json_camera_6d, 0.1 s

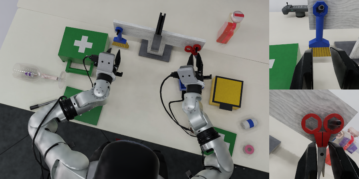R 202 -110 864, 10 -96 26, 85 -6 -52, 15. L -68 -127 876, 25 -85 47, 97 24 -7, 23. Camera 940, 0 -26 -97
{"right": {"position": [0.202, -0.110, 0.864], "rotation": [-0.514, -0.274, -0.812, 0.852, -0.057, -0.520], "gripper": 0.015}, "left": {"position": [-0.068, -0.127, 0.876], "rotation": [0.053, -0.471, -0.881, 0.967, 0.245, -0.073], "gripper": 0.023}}

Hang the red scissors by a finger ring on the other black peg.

{"right": {"position": [0.202, -0.109, 0.866], "rotation": [-0.515, -0.278, -0.811, 0.852, -0.060, -0.521], "gripper": 0.000}, "left": {"position": [-0.068, -0.127, 0.876], "rotation": [0.053, -0.471, -0.880, 0.967, 0.243, -0.072], "gripper": 0.023}}
